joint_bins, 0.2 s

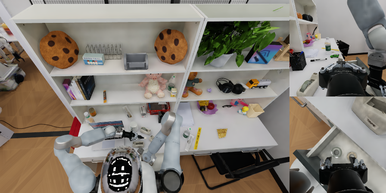R joints -152 -77 54 119 125 5 29, 236 -67 -55, 5 20 -98, 70 -70 -11, 67. L joints -2 -47 74 -90 -61 -17 39, 387 -90 161, -12 -96 -26, -99 12 0, 3. Camera -108 -64 1288, 65 -4 -75, -4 -100 2

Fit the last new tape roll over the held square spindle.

128 115 133 125 128 115 135 170 128 128 128 128 128 128 128 0
